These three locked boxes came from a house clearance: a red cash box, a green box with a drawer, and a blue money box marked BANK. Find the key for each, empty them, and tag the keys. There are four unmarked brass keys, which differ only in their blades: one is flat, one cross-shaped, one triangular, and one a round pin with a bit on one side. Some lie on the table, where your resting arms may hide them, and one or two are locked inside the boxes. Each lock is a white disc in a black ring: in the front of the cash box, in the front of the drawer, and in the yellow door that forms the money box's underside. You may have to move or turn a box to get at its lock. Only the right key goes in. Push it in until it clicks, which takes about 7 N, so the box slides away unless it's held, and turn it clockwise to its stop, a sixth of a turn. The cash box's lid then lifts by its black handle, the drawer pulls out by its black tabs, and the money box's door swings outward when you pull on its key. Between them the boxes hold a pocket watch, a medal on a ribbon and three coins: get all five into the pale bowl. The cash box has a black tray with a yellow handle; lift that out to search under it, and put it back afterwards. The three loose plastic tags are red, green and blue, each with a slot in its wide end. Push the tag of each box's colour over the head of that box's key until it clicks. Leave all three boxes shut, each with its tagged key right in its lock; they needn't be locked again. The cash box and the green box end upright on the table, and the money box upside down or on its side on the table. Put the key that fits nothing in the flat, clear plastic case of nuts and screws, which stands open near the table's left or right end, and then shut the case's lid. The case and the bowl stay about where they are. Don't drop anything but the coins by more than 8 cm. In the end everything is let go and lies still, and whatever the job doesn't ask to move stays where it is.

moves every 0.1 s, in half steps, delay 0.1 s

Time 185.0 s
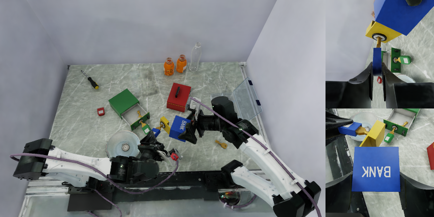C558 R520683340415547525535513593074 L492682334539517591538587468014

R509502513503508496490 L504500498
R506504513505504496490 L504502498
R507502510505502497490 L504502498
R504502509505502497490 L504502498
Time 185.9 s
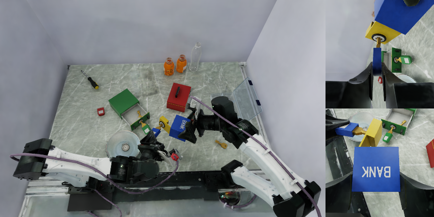C558 R520684340416547527537514592074 L492682334539517591537587468014

hold
hold
hold
hold
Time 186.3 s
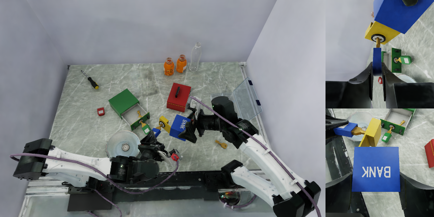C558 R520684341416547528537512592074 L492682334540517590536587468014

hold
hold
L499500498499500498522
L499500498499500498522
L489496478500500500519
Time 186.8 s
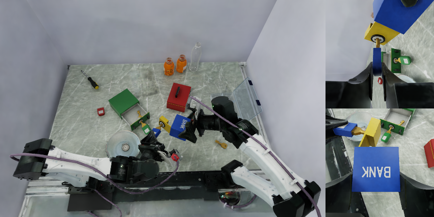C558 R521685342418549529539512591074 L496681332545517588538585464033

R498492492 L460500468502490508500
R496480488504496507490 L436504460500484513528
R496480491504496507490 L417500463500478513528
R494482492504496507490 L398502501493464512520
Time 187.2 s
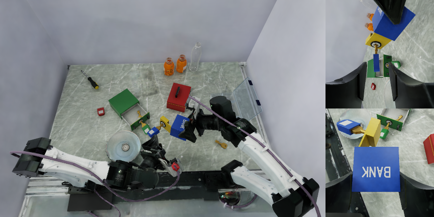C558 R521686342419550530540511591074 L497679322552519583540581457061

R495490494500496504490 L383506535486456513500
R493494495 L366516572473442509500
R494494496 L351524596462432505500
R495496498 L344536599450428498500
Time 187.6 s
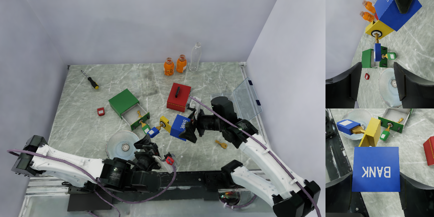C558 R521685341418549529539512591074 L489677327538531587553570452062

R497496499 L346544591444428494500
R498496501 L353552577442428491500
R499496503 L363558565441430489500
R499496503 L371562555442430486500
